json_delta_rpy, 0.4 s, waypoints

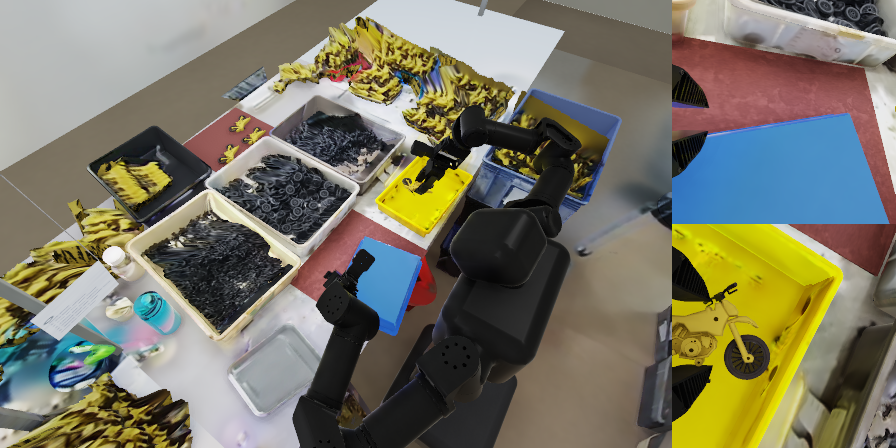R 371 -408 94, 32 15 -94, 41 -91 -1, 52. L 385 103 127, 32 -47 -82, -94 -2 -35, 18. Camera 116 506 1132, 33 -46 -82, -82 -58 0

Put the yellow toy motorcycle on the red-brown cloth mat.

{"right": {"position": {"x": 46.3, "y": 110.8, "z": 11.0}, "rotation": {"roll": -0.4, "pitch": 0.2, "yaw": -4.8}, "grip": 0.12}, "left": {"position": {"x": -75.7, "y": 54.7, "z": 3.7}, "rotation": {"roll": -4.7, "pitch": -25.3, "yaw": -10.6}, "grip": 0.56}}
